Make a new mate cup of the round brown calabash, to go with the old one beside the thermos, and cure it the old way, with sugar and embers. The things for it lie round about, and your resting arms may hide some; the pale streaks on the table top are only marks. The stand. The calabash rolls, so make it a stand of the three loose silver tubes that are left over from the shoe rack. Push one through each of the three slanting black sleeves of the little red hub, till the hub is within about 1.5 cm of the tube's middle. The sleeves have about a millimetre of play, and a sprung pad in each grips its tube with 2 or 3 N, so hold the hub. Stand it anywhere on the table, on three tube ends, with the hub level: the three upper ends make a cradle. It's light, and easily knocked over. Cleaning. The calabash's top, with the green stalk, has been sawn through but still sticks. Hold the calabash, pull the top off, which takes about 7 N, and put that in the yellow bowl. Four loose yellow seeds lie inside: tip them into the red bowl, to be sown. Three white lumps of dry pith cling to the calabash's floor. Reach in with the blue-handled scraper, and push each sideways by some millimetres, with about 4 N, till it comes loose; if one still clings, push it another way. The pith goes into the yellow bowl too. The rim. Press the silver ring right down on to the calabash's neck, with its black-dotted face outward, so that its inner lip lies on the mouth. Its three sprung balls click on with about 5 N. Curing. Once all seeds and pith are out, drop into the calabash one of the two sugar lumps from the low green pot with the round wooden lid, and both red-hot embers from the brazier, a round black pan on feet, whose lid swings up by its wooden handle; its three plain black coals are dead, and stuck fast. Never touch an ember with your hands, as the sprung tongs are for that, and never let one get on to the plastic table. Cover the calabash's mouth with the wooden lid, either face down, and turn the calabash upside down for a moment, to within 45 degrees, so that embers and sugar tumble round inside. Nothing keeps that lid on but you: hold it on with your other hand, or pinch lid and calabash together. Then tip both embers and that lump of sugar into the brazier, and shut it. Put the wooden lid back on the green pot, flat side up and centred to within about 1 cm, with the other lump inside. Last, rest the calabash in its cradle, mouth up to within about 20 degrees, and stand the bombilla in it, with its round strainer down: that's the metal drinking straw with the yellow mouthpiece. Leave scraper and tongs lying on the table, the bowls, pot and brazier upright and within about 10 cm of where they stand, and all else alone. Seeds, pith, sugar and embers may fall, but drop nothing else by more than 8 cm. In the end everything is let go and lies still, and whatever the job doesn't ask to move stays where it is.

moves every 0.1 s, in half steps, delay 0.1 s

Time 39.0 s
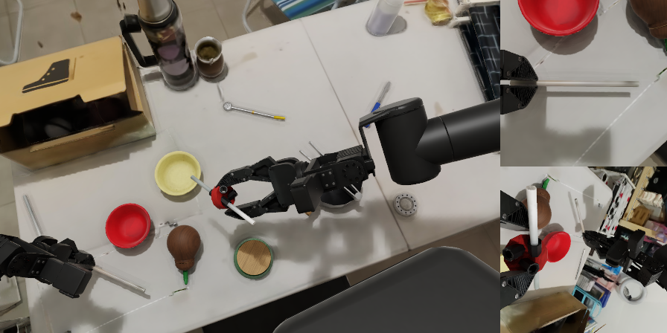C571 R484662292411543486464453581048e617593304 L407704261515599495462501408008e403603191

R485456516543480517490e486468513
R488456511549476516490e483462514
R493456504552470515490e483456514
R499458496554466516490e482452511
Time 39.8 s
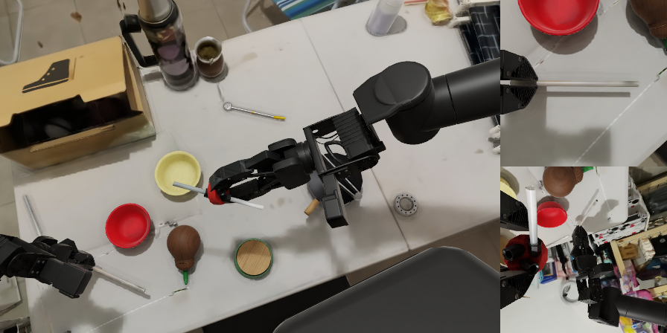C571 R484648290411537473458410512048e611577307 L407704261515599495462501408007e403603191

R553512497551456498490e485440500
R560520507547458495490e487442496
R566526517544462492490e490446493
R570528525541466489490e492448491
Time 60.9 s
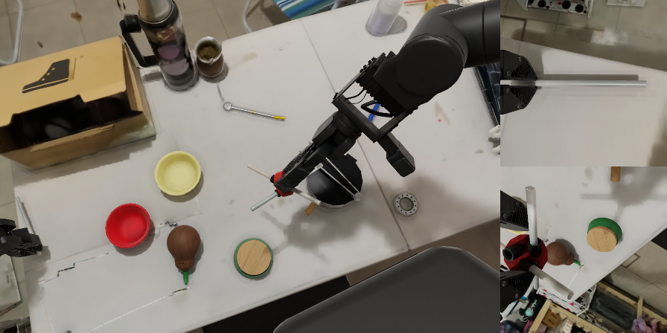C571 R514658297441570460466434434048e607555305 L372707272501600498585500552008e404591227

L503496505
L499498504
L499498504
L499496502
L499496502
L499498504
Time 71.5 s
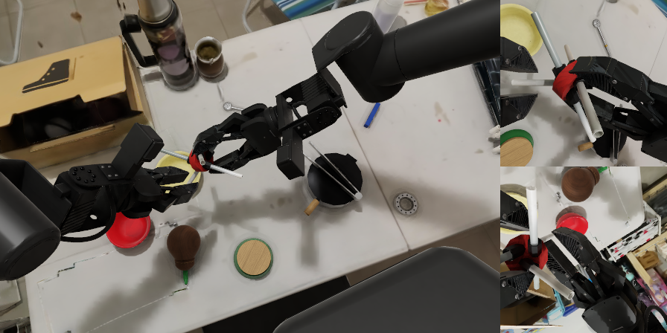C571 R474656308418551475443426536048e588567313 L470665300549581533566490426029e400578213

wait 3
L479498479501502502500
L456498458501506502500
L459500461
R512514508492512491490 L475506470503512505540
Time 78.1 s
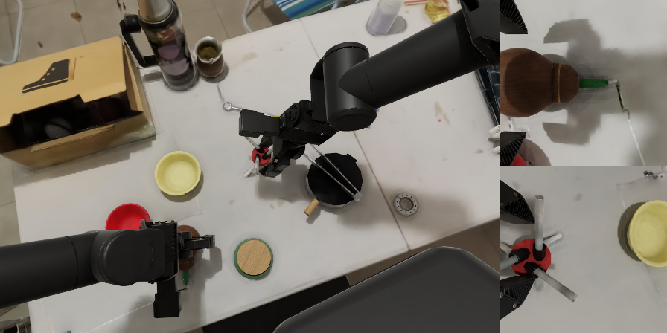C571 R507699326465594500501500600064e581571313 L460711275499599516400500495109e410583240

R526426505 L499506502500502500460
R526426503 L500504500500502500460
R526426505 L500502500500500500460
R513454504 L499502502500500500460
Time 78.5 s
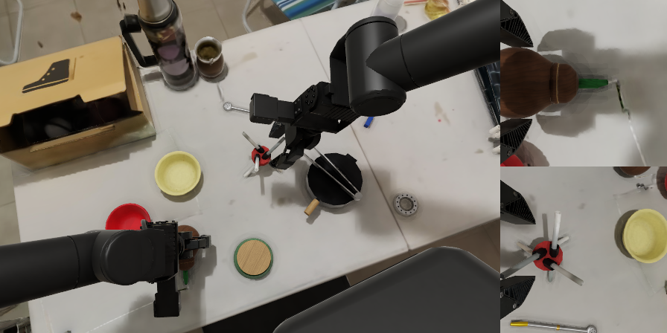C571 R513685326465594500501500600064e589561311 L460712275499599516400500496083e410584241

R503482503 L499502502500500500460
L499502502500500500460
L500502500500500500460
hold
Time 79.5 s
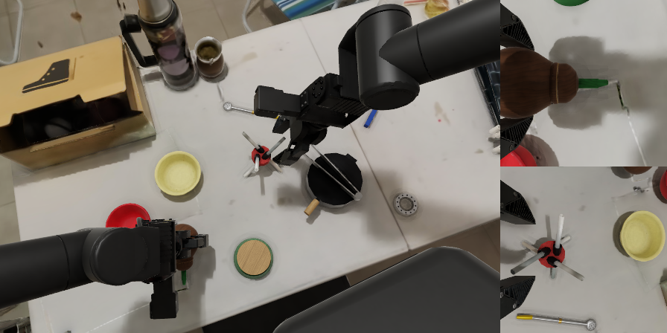C571 R514681326465594500501500600064e591557310 L460705275500599516400501496080e409580239

L500476500
L499476502
L499480502
L499482502
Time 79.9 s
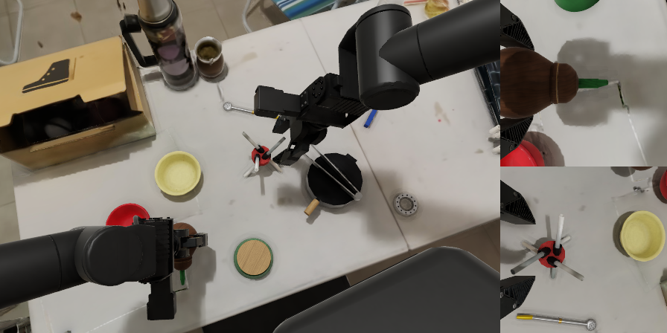C571 R514681326465594500501500600064e591557310 L460701275500599516400501496080e408577237

L499484502
L499484502
L499484502
L499488502
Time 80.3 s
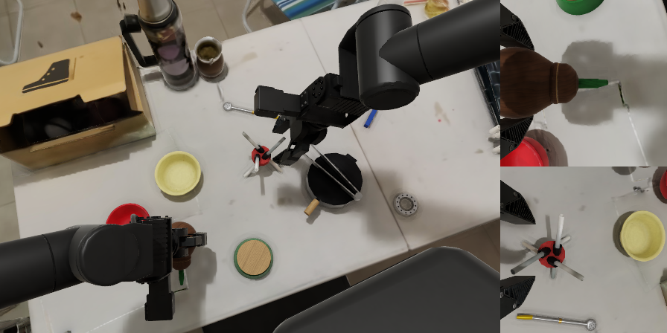C571 R514681326465594500501500600064e591557310 L460698275500599516400500496080e407575236

L499494502
hold
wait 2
R504490485487506500500 L518494509498488491490
R507478469477514500500 L538488519495476482490
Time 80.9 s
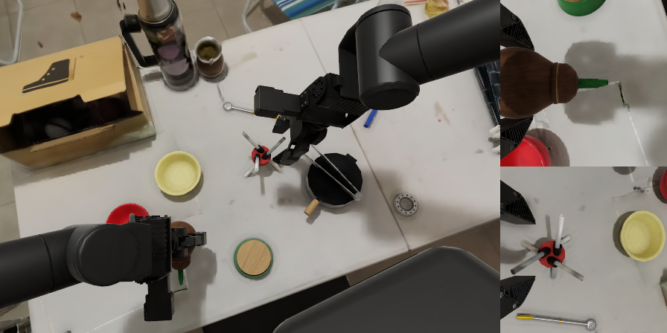C571 R514680325465594499502502600064e592557309 L461697275501599516400502494080e407574235

R507474469475518499500 L546486528494472477490
R503476470477516502500 L544486527496472478490
R505480470477516502500 L544488527496472478490
R505482470475516501500 L545488525494472477490
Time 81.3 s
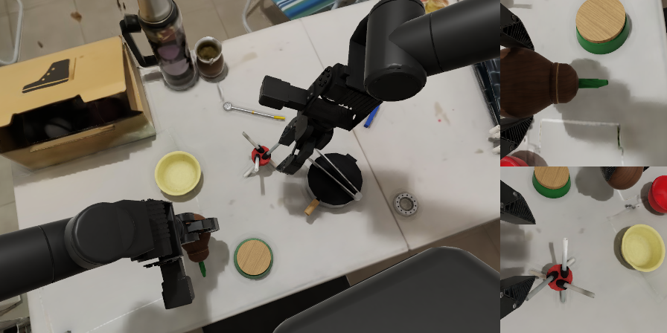C571 R516677317465592485514521597064e594556309 L470694279513598513405516474080e407576236

R503484470475516501500 L544488527494474477490
R505484470475518501500 L544488527496474478490
R505484468475518499500 L544488527496472478490
R506486471475516499500 L545488524494472477490
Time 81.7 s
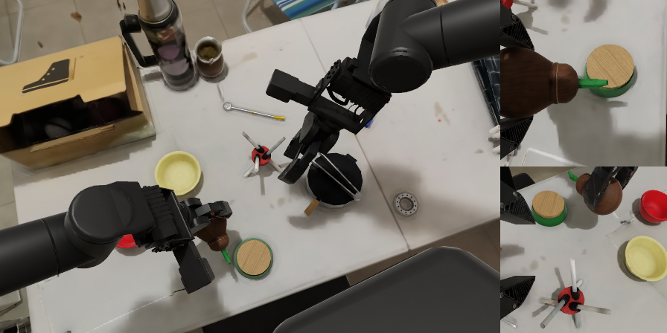C571 R518673308462588470527541587064e598556308 L481691285529595512417531453080e407579236

R507486469475516501500 L545488525494472477490
R509488469475518501500 L545488525494472477490
R510490467473518498500 L545486525494472477490
R510490465473516498500 L545486525494472477490
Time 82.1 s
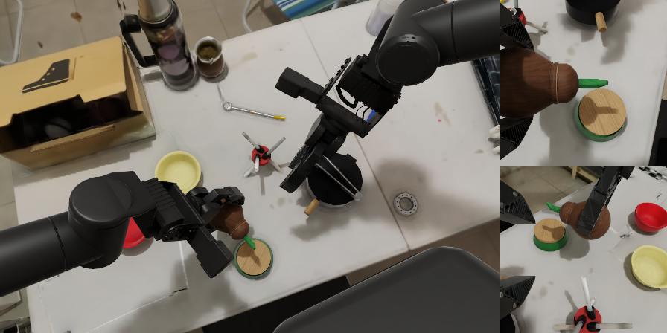C571 R519670302458582460536555575064e600557308 L489688289540591514432539438080e407582236

R509492469477516500500 L541488524495474480490
R509494476482514499500 L534492518494478484490
R507496477484510499500 L530494513496484486490
R504498487490506499500 L521496508498492491490
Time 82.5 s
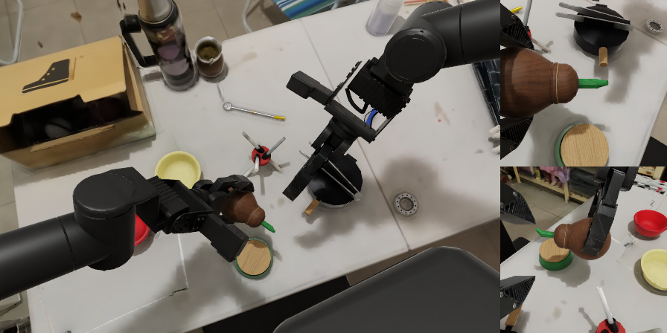C571 R520668296454575453543566562064e603558307 L497686293548585519450545426080e408585237

R505500491492504500500 L517496505500494494490
R503498490492506500500 L517496507498492493490
R503498490492506500500 L519496506498492493490
R503498488492504500500 L517496507498492493490
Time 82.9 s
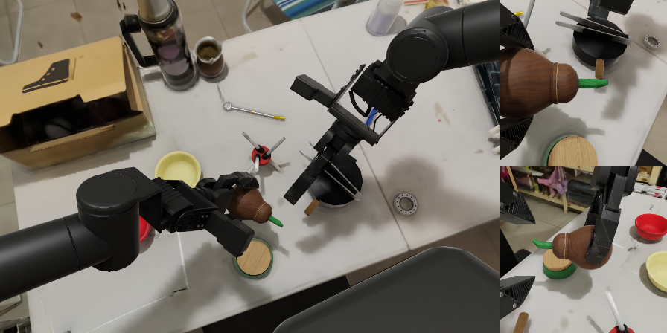C571 R521667294452572450545570556064e604559307 L500685295552583521457546422080e408587237

R503498488492504500500 L517496507498492493490
R503500490492506500500 L517496507500492494490
R502500492494506500500 L515498504500494494490
R504502495 L510498501
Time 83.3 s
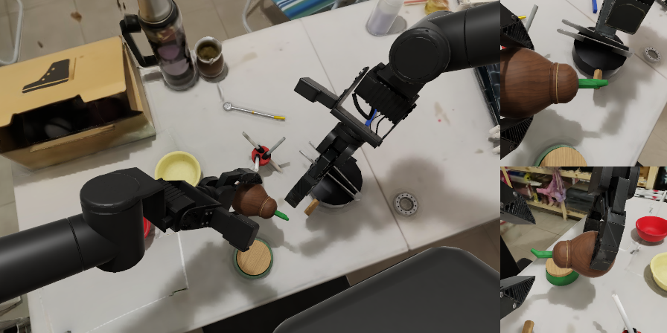C571 R521666292450569447547572550064e605560307 L502684296554581523464547419080e408588237

L504500501
hold
hold
hold
R487522486500498500470
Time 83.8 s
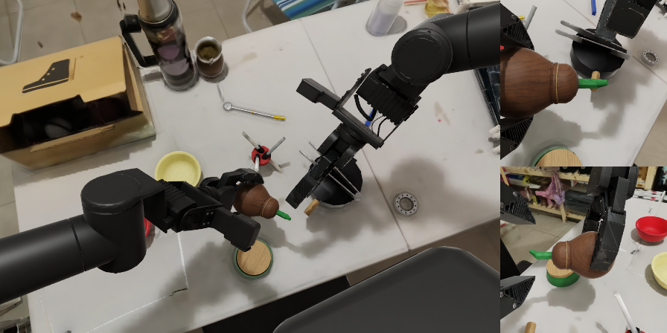C571 R522666291450568447548573549064e605561307 L503684296555580523465547419080e408589237

R477542472500498500470
R475544466498498499477
R477534470498498499492
R481524478
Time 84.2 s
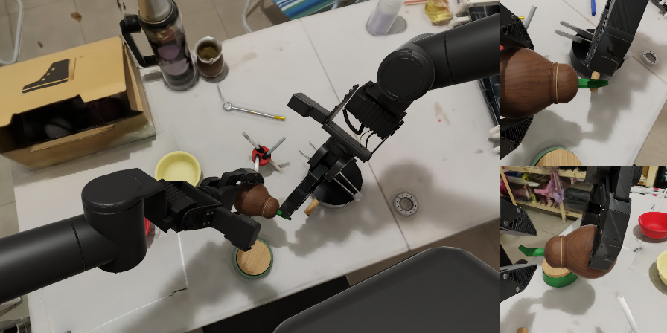C571 R518673287450569447548573549036e602564309 L503684296555580523465547419080e408589237

R483520480
R489510488500500500466
R495502494500500500466
R496498499500500500475
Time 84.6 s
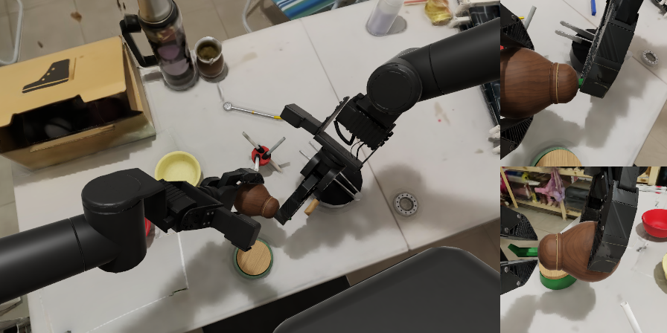C571 R516677284451569447548573549019e599567311 L503684296555580523465547419080e408589237

R498498501500500500488
R498498501500498500488
R498498501500498500488
R503498497
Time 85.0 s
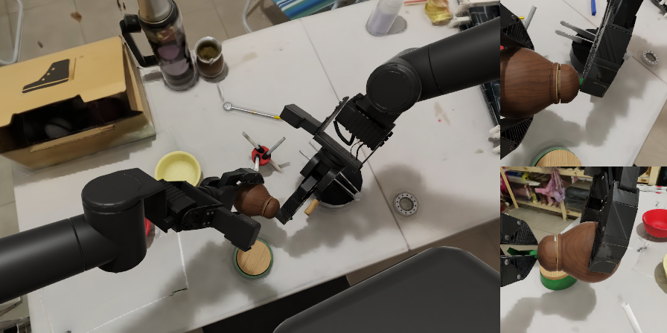C571 R516677284451569447548573549013e599567311 L503684296555580523465547419080e408589237

R508496494
R516494488
R523492486
R525492484
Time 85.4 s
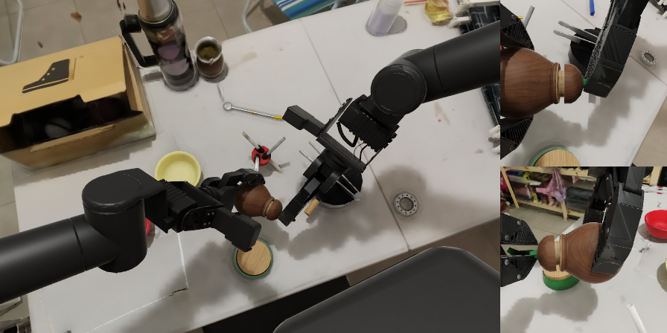C571 R518676282451569447548573550013e601566310 L504684296555580523465547419080e408589237

R522492490
R517494492
R514494494
R512496493
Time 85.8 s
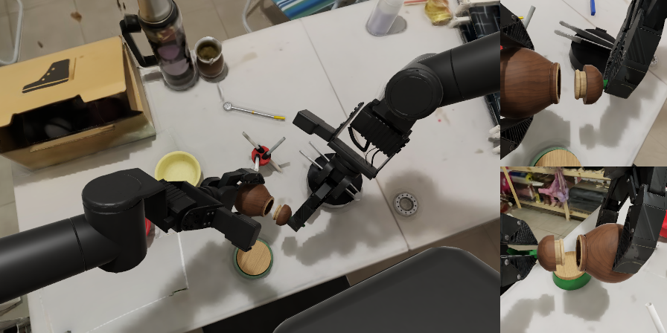C571 R522675280451569446548573549013e606566308 L504684296555580523465547419080e408589237

R512496495
R512496495
R509496496
R505496497
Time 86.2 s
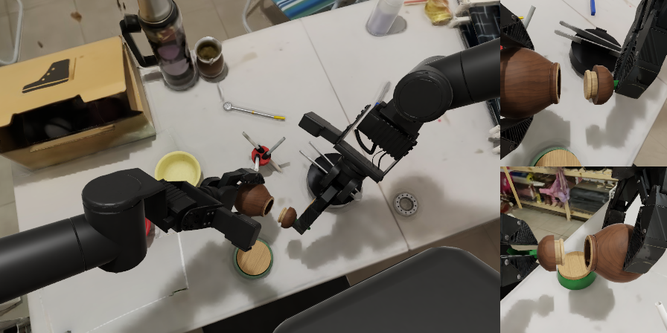C571 R524674279451569446548573549013e608565307 L503684296555580523465547419080e408589237

hold
hold
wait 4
L469502499504500501490
L440504497506500500490
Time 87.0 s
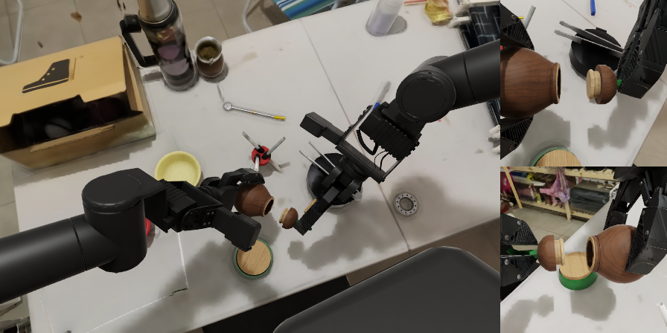C571 R525674278451569446548573550013e609565307 L503684296555580523465548420080e408589236

L423506499506498500490
L448504499
L448502499506498500490
L440502497509500498490
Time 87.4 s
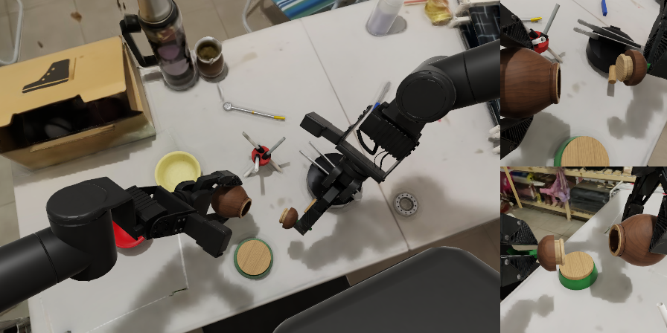C571 R525674278451569446548573550013e609565307 L490685296555578528465552422080e404587227

L422506496508496500490
L449504498
L451502498504498499490
L440500497509500498490
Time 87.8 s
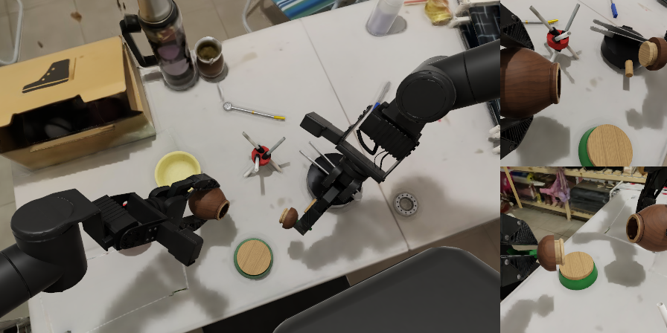C571 R525674278451569446548573550013e609565307 L479686295555577532466555424080e401587219

L421506498508498500490
L449504498
L448502499506498502490
L440502499508500500490
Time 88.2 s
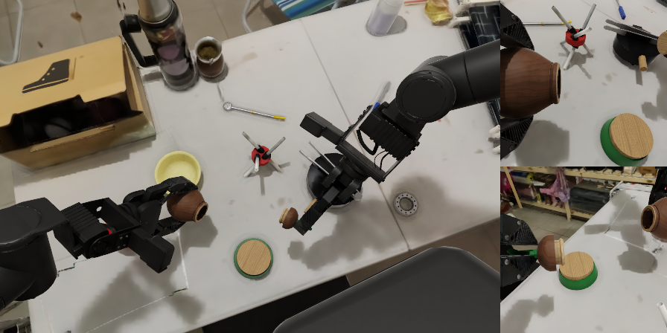C571 R525674278451569446548573550013e609565307 L467686295555575536466559427080e400587213

L423506499508498500490
L448502499
L449502498504498499490
L440502497507500498490
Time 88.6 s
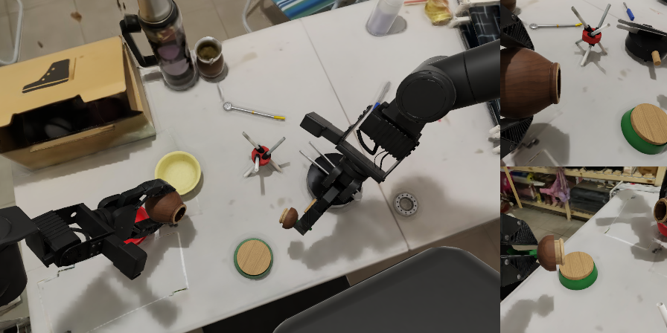C571 R525674278451569446548573550013e609565307 L455687294555573540466563430080e400587209

L421506498508496500490
L446504499
L449506496504498499490
L441504495506500500490
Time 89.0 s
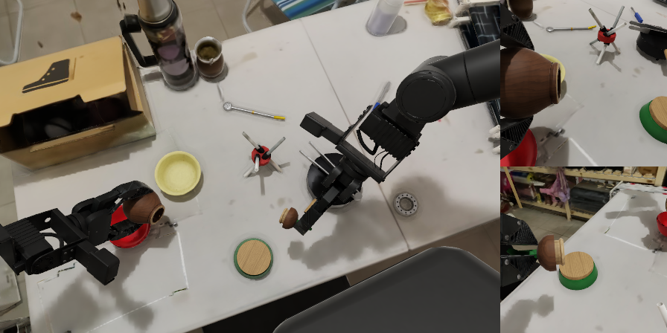C571 R525674278451569446548573550013e609565307 L443687294555571544468567433080e400587207

L428508496506498502490
L453506497
L462506495504500499490
L466504496
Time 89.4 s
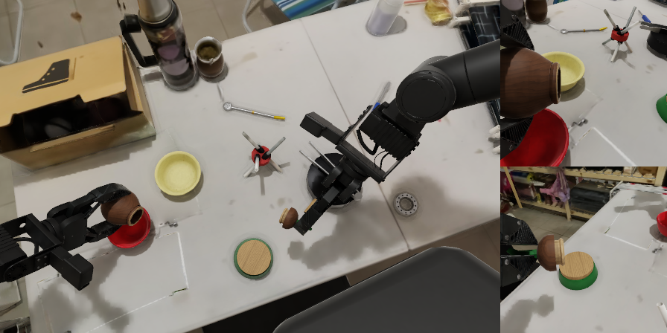C571 R525674278451569446548573550013e609565307 L432688294554569548468570436080e400587207

L464506496502500501490
L473504498
L480504498502500499490
L484502497
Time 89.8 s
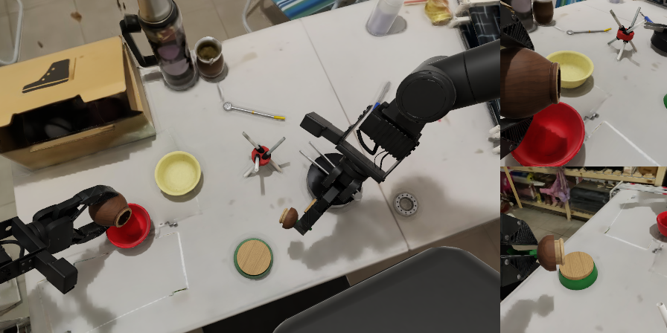C571 R525674278451569446548573550013e609565307 L425688294555567550468572438080e400588209

L487504496
L488502499502500501490
L488502499
L488502499
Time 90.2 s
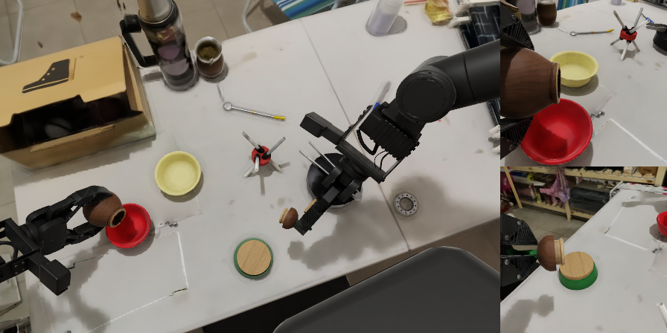C571 R525674278451569446548573550013e609565307 L421689293554567551468573439080e400588210

L492502498
hold
L503502497
hold
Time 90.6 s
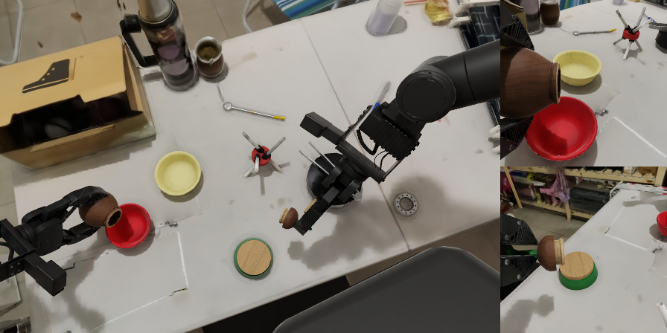C571 R525674278451569446548573550013e609565307 L420689293554567551468573439080e400588210

hold
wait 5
L501500504509504511490
L500500506520510523490
L504494509524512524490
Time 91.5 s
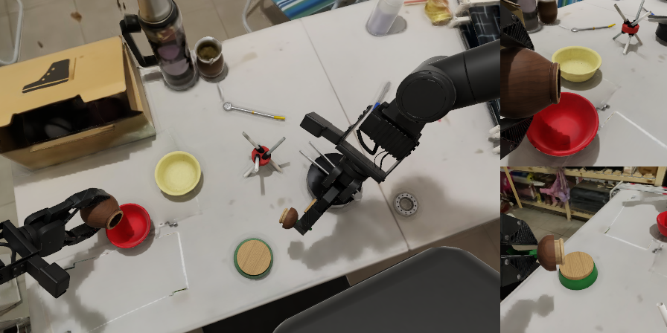C571 R525674278451569446548573550013e609565307 L420690293552568552462573443080e400588208

L507490512524510524490
L507490512526510524490
L508492509524510524490
L508494507524510524490
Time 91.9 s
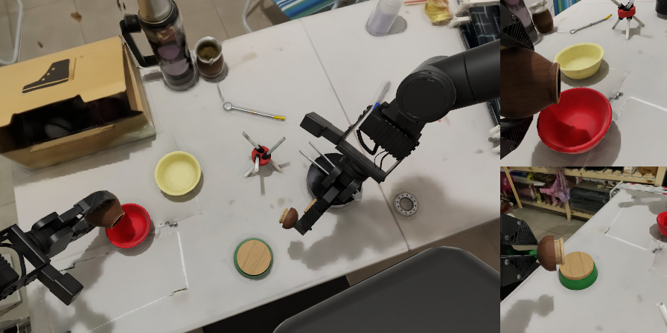C571 R525674278451569446548573550013e609565307 L420690294544567560444572459080e400588199

L508494507524510524490
L510496503524510524490
L511498499522512523490
L513500498522510523490
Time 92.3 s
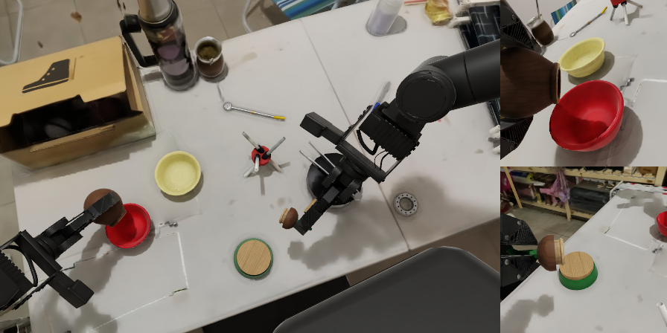C571 R525674278451569446548573550013e609565307 L421690296536564568428566477080e400588193

L511500499524510526490
L514502494522510525490
L514502494522510523490
L515502492522510523490
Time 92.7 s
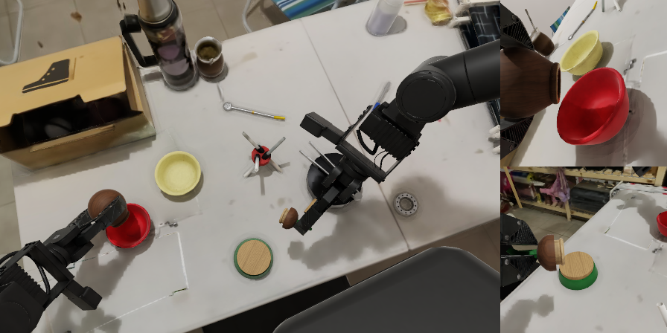C571 R525674278451569446548573550013e609565307 L423689296530557577414551496080e401590189

L513504491520510525490
L517504490522510525490
L519504491522510523490
L518508487520510523490
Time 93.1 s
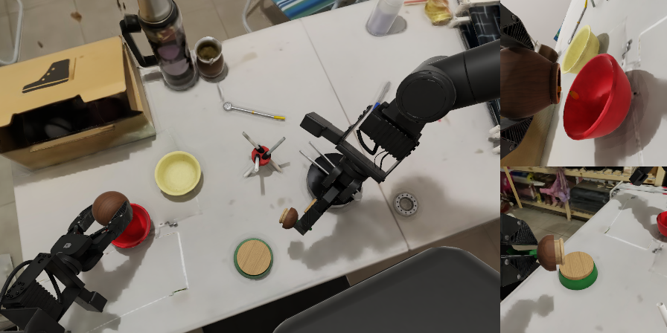C571 R525674278451569446548573550013e609565307 L426689295527550583407536508080e401591190

L514510489522510525490
L514510489520510523490
L514512487517508522490
L507510490512506516490
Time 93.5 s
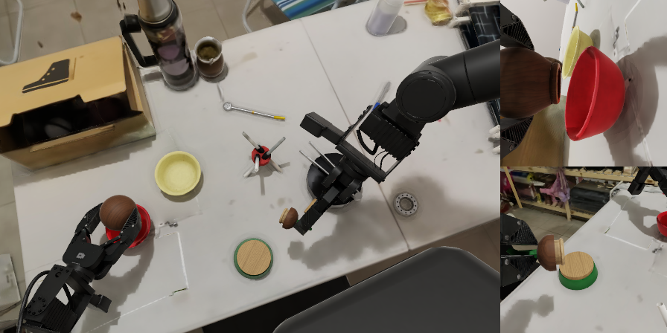C571 R525674278451569446548573550013e609565307 L429690293525540588403514520080e401596195

L509508490513506514490
L508506494516506517490
L511508491514506517490
L504506493506504508490
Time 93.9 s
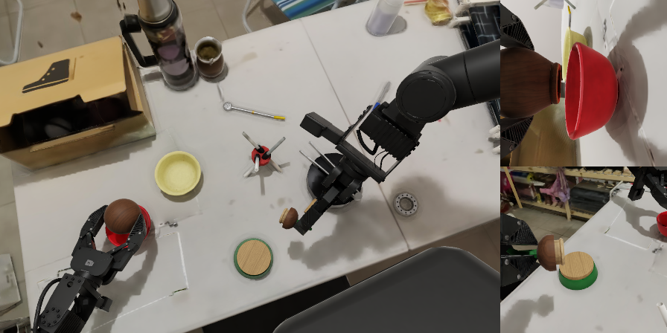C571 R525674278451569446548573550013e609565307 L431692292525534591403501526080e401599199

hold
L499496504
L499494504
L499494504
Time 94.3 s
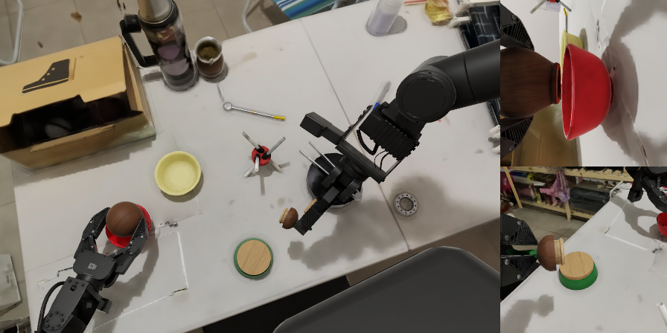C571 R525674278451569446548573550013e608565307 L431693291525534591404500527080e402600200

L499496504
L499494504
L499494504
L499496504
L499496504
L499496504
L499494504
L499494504
L497496503
L499496504
L499496502
L499494502
L499494502
L499496502
L499496504
L499494504
L499494502
L499496502
L499496502
L499496502
R475508516510498503490 L494492507496496493490
R448516529518494503490 L489490509488492484490
R435516531520490502490 L486486511487490482490
R460510517512494501490 L493486508493494490490
R459510519514494502490 L494488507493494490490
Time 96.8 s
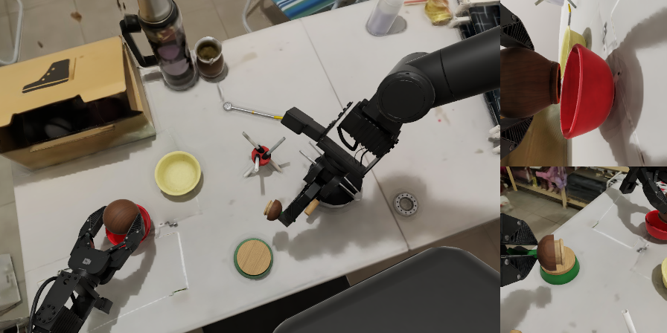C571 R516676283452574452544567559013e601565310 L429692292524539589403511522080e401597197

R448518529518492501490 L491492508486492483490
R432516532522490502490 L489488509487492482490
R457510519514494502490 L493484510495496488490
R458510517512494501490 L491486510493494490490
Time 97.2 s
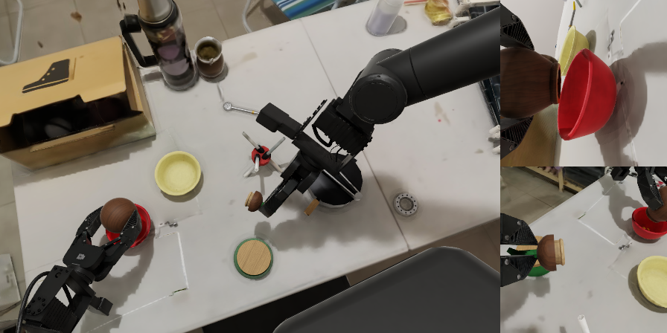C571 R506679289454579460541559569013e592565312 L428691293525544586404523516080e401594193

R446518528518494501490 L489492509486492483490
R432516532522490504490 L488486513487492482490
R458510517512494501490 L492486512495494490490
R457512519512494501490 L493486510495494490490
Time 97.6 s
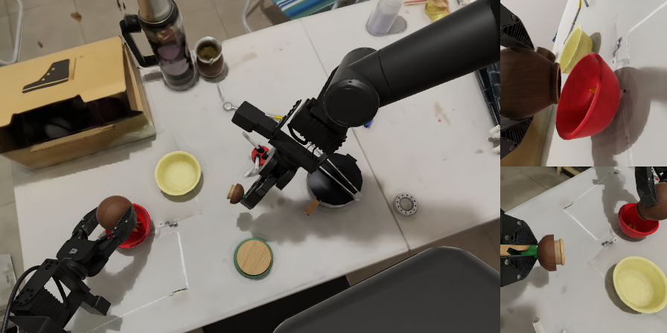C571 R496682294455583468536550579013e582566313 L426691294526550583407535508080e401592190

R444516527518492501490 L491492508488492484490
R432516532522492502490 L488488511487492482490
R456510516513494504490 L493486510493496490490
R458512517512494501490 L491488510493494490490
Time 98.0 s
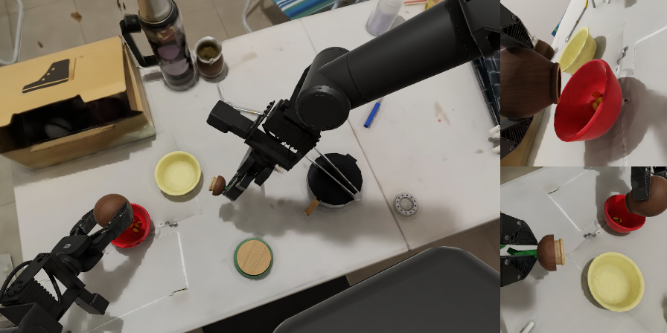C571 R487684300455586476532541585013e573567312 L425691294528554579410544501080e401590189

R446516528518494501490 L491492508488492484490
R431516530522490502490e453532497 L491490510487492482490
R458512515512494501490e479532500 L489490509493494490490
R454512514510496503490 L490490507492494491490
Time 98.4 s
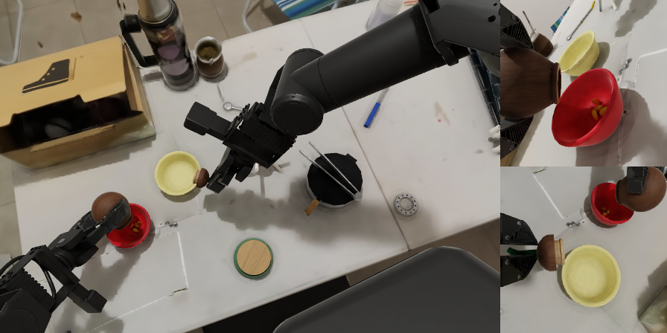C571 R477687305455588484527530591013e565570312 L424690295530558576416554492080e401589189

R445516526518494503490 L491494504487492486490
R431516528520492504490 L485492508488492484490
R456512514512494501490e478536496 L490492507493496490490
R463510514510494501490e488540499 L494494507494496492490
